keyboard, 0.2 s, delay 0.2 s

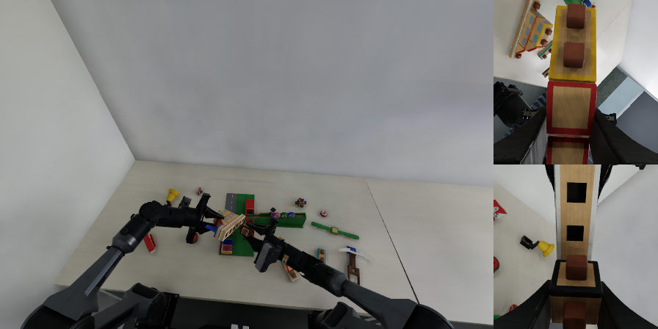R 27 632 299, -82 9 57, 33 -73 60, 31. L -74 601 313, 85 52 13, 35 -72 61, 31. Camera 906, 2 72 69, 100 -3 0

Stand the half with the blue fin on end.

R> d1 w1 x31 L> x31
